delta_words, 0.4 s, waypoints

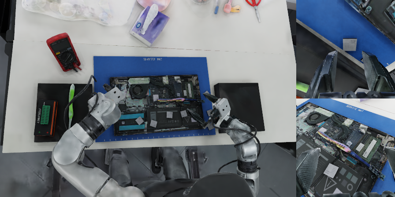R 334 767 154, -63 45 63, 73 8 68, 86. L -12 817 113, -1 100 -1, 67 0 -74, 34. Camera 858, 19 96 20, 98 -19 0

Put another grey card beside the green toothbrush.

R right 0 L right 6 down 7 away 2 tipright 1 open 1
